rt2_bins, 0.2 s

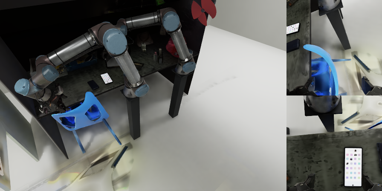R 278 341 200, 0 0 -100, 8 100 0, 88. L -29 803 179, 22 -45 -87, -94 13 -31, 88. Camera -885 761 917, 61 -40 -69, -55 -84 0

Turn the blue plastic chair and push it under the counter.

0 128 128 128 128 128 128 0 128 128 127 128 128 128 0
